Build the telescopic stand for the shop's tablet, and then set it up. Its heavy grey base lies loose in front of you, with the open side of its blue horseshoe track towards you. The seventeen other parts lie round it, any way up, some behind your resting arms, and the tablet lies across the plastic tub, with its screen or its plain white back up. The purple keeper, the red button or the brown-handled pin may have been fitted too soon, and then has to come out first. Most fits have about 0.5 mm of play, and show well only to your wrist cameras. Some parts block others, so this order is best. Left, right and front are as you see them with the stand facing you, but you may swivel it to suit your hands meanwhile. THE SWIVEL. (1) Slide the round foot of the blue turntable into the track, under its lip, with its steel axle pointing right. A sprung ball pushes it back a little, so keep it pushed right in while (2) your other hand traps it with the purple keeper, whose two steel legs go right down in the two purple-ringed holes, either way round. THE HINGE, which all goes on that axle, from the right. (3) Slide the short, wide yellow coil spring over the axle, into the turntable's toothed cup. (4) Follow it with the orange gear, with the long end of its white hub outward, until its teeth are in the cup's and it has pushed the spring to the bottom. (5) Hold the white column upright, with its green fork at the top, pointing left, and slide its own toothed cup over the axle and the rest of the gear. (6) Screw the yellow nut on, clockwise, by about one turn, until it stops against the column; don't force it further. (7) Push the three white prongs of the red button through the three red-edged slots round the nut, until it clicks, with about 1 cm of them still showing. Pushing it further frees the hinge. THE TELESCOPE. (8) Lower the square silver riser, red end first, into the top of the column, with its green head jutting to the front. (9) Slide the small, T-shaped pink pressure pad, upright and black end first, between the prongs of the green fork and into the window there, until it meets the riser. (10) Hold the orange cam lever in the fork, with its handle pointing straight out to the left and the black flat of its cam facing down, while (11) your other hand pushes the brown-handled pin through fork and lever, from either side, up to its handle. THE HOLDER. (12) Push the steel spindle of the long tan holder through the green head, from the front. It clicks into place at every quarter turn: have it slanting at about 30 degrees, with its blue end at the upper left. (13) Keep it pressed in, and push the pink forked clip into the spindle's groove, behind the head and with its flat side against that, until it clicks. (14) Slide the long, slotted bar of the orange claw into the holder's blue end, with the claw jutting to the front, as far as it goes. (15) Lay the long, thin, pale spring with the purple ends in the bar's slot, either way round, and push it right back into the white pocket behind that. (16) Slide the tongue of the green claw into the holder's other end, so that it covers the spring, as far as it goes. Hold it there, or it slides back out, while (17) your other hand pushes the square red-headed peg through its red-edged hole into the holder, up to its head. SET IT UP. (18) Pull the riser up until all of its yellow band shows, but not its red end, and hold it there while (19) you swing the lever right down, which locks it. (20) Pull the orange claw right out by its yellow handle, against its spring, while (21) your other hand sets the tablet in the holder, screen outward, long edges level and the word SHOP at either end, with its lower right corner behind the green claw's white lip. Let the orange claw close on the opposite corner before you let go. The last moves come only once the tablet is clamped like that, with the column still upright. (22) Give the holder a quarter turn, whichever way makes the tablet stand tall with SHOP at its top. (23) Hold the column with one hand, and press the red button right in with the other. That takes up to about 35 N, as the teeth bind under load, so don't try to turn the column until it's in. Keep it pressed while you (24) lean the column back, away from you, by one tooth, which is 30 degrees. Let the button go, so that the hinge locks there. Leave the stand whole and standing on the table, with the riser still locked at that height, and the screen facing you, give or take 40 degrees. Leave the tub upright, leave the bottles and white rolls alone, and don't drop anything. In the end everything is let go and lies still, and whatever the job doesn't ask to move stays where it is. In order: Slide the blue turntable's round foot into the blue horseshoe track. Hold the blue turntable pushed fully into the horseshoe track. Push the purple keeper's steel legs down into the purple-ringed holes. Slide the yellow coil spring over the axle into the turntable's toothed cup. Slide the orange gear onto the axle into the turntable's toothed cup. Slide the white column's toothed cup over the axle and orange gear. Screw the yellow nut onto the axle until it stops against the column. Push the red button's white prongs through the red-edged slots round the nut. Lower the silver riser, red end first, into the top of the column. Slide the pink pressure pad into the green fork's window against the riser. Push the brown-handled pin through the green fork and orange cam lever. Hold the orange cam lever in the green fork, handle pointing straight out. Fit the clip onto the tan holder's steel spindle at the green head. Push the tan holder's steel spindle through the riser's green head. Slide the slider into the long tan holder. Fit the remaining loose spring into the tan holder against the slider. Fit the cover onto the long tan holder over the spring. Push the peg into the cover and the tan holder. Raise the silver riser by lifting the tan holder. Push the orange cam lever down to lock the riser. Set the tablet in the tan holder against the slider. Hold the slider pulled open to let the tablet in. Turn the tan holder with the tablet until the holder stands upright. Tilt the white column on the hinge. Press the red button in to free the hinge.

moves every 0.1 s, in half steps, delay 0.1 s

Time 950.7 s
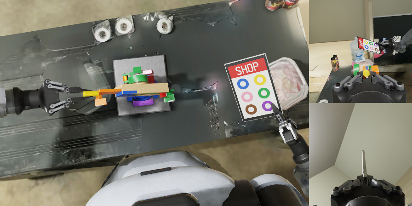C581 R582784299442470576533576556008e612741185 L457762301594530515515504401015e365703209

R467440501515484484493 L498492502
R462440498515482482493 L500492500
R465444500515486486493 L500494500
R464446500515486486493 L500494502
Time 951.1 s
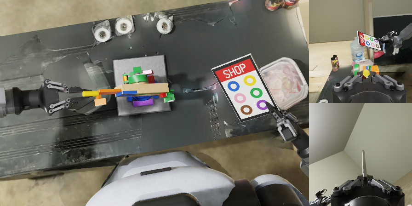C581 R575774299430470565534567566008e617735186 L456762301594530515515504401015e365703209

R456444497515482482493 L500494502
R462446500515484484493 L500494500
R458448497515484484493 L500494500
R450448496517482483493e531462520 L500494502
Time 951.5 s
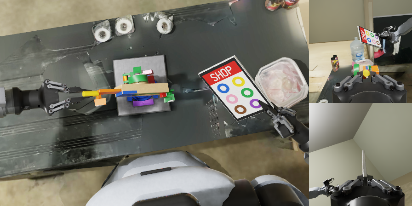C581 R567765297420474554533557576008e622729188 L456762301594530515515504401015e365703209

R456450499515484486493e530464523 L500494502
R450458497515484486493 L500494500
R440462494515482482493 L500494500
R448462497515484486493 L500494502
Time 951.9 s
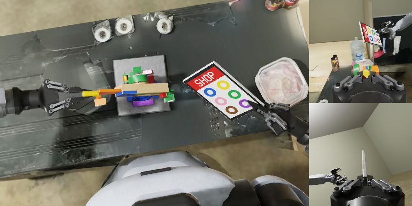C581 R558758297412479543530547583008e626724191 L456762301594530515515504401015e365703209

R444468496515484486493 L500494502
R434476495517482483493e528476537 L500494500
R440476494515484486493e528474539 L500494500
R440490494515484486493 L500494502
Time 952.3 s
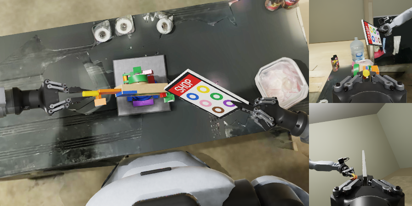C581 R546754296406486530524535591008e631720197 L456762301594530515515504401015e365703209

R432502492515482484493 L500494502
R438498495514484488493 L500494500
R442508494514484488493 L500494500
R438522495515482484493 L500494502
